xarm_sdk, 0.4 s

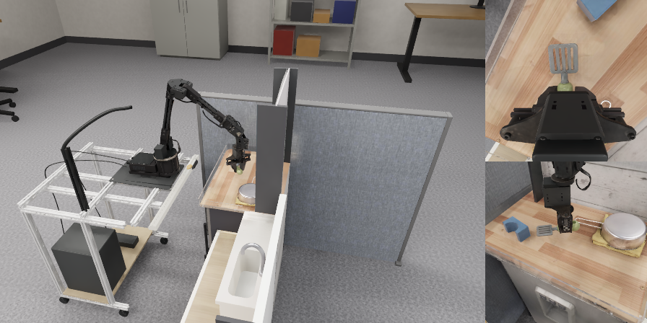R 291 28 52, -2 0 -100, 81 59 -1, 20. Camera 586 -1053 821, -21 81 -55, 97 24 0
arm.set_servo_cartesian([291.1, 28.1, 52.0, -179.2, -0.6, 126.0])
arm.set_gripper_position(336)

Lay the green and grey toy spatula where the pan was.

arm.set_servo_cartesian([275.3, -32.3, 38.0, -179.5, -0.3, 118.7])
arm.set_gripper_position(0)
